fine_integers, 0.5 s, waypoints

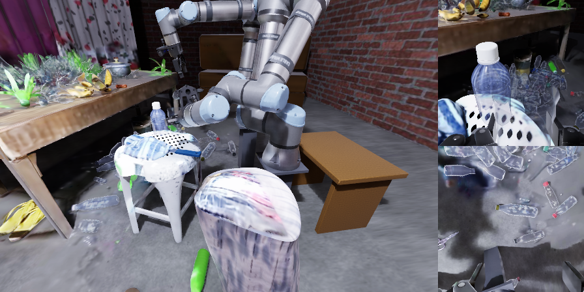R 384 -348 627, -26 -14 -96, -24 -95 20, 88. L 420 97 508, 44 -81 -38, -88 -48 0, 59. Camera 353 847 778, -13 -87 -47, -99 15 0
38392,-34813,62685,29202,-3940,-3574,8759,42018,9721,50798,19103,-11326,12753,5871

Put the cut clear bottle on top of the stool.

33731,-37050,55176,28481,-7159,-3475,7721,42021,9725,48835,19099,-11329,12758,1939
